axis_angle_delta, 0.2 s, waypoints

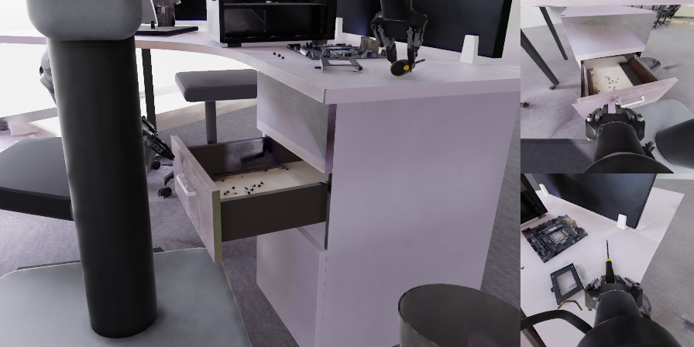R 545 -2 16, 44 39 -81, 65 -76 -1, 27. L 114 261 -220, 70 -11 -71, -15 -99 0, 20. Camera 48 -789 150, 25 90 -37, 97 -26 1

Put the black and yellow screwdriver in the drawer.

right position: 0.0 -0.1 0.0; rotation: -0.87 -0.50 -0.08 0.5; gripper: 0.0
left position: 0.0 0.0 0.0; rotation: -0.60 0.44 0.67 0.1; gripper: 2.1
